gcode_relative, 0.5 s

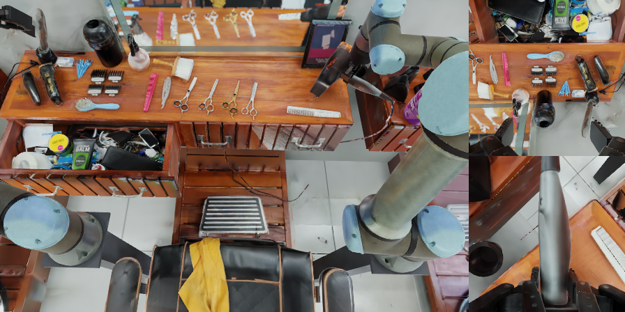R 553 -381 109, 11 -5 -99, -73 67 -12, 35. L 382 521 423, 48 -1 -88, 1 100 0, 88. Camera -162 24 925, 44 -1 -90, 2 -100 2

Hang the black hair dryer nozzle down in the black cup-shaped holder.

T1 G91 G1 X-5.4 Y-35.3 Z17.0 A-4.6 B-5.2 C-6.2 S0.0
